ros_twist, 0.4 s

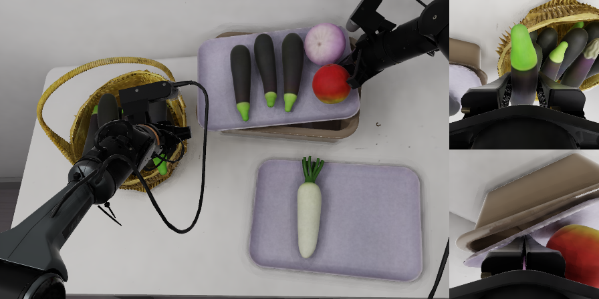R 518 -81 109, 22 61 -76, -85 50 16, 0. L 372 261 143, 50 11 -86, -19 98 2, 30. Camera 0 3 863, 42 16 -89, 3 -99 -17

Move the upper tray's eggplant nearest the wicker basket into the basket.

right_twist: {linear: {x: 0.000, y: 0.000, z: 0.000}, angular: {x: 0.00, y: 0.00, z: 0.00}}
right_gripper: {position: 0.000}
left_twist: {linear: {x: 0.074, y: 0.017, z: -0.074}, angular: {x: 0.02, y: -0.02, z: 0.00}}
left_gripper: {position: 0.013}
